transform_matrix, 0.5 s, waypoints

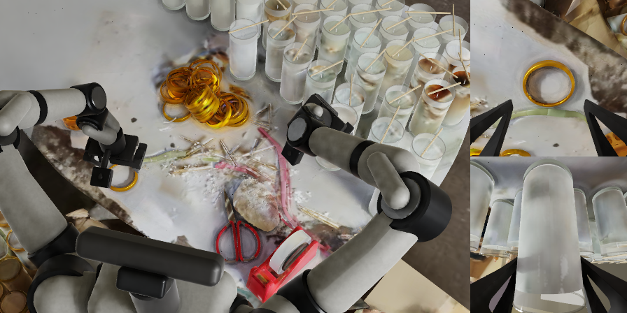R 542 -212 190, 50 -46 -73, 66 75 -2, 69. L 417 270 50, 1 1 -100, -5 100 1, 89. Camera -267 -163 1260, 53 12 -84, 22 -98 0
right matrix: -0.558 0.659 0.504 0.542 0.469 0.751 -0.465 -0.212 -0.685 -0.023 -0.728 0.190; gripper: 0.069
left matrix: -0.999 -0.045 0.011 0.417 -0.045 0.999 0.007 0.270 -0.011 0.007 -1.000 0.050; gripper: 0.089

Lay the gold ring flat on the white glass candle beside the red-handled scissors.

right matrix: -0.557 0.660 0.504 0.542 0.468 0.751 -0.466 -0.212 -0.686 -0.023 -0.728 0.190; gripper: 0.028
left matrix: -0.999 -0.044 0.016 0.419 -0.044 0.999 0.002 0.270 -0.016 0.001 -1.000 0.018; gripper: 0.090
